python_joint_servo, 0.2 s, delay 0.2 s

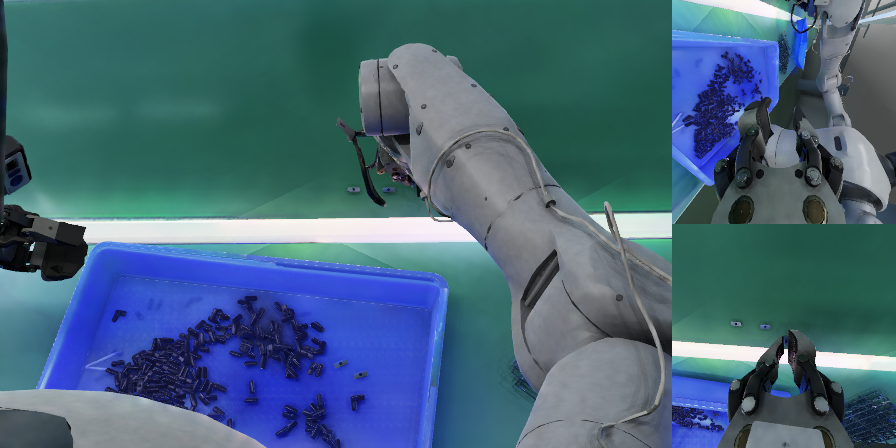R joints -21 -70 23 -55 -28 27 66, 580 -165 44, 28 3 -96, 9 -100 0, 5. L joints 59 -31 -55 -89 -46 -5 -69, 382 184 209, 5 -95 -31, 2 -31 95, 28. Camera -3 -199 858, 53 14 -84, 7 -99 -12
right.servo_j([-0.369, -1.225, 0.405, -0.954, -0.484, 0.466, 1.159])
right.gripper.move(0.005)
left.servo_j([1.037, -0.540, -0.966, -1.552, -0.800, -0.081, -1.205])
left.gripper.move(0.028)

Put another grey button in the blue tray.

right.servo_j([-0.372, -1.217, 0.404, -0.964, -0.485, 0.469, 1.162])
right.gripper.move(0.000)
